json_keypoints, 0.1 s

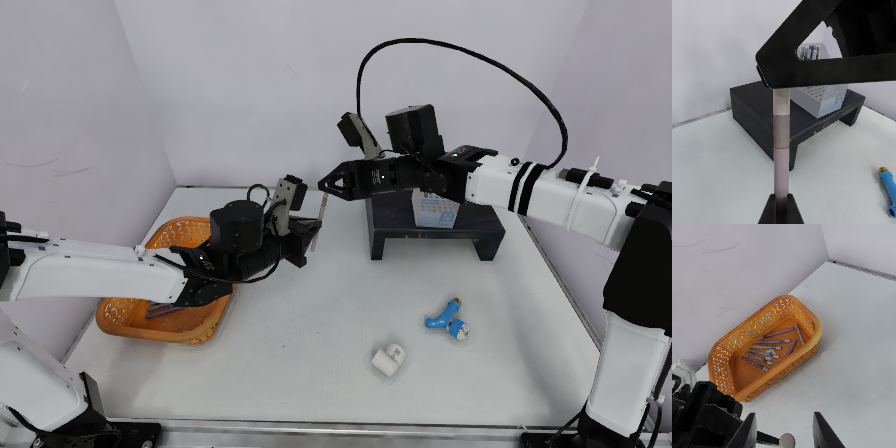R 359 31 303, 31 86 -40, 76 -48 -43, 32. L 323 55 234, 75 -63 -18, -63 -77 7, 7. Camera -169 10 668, 75 1 -66, 2 -100 1
{"right": {"points": [321.3, -72.3, 350.8, 339.0, 43.7, 314.6, 378.9, 18.8, 291.9]}, "left": {"points": [232.1, 131.0, 255.9, 314.1, 44.9, 235.1, 331.1, 65.7, 233.2]}}

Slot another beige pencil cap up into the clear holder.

{"right": {"points": [317.4, -73.3, 344.6, 334.9, 42.5, 307.7, 374.5, 17.6, 285.0]}, "left": {"points": [232.1, 131.0, 255.9, 316.3, 47.5, 234.8, 328.9, 63.0, 233.4]}}
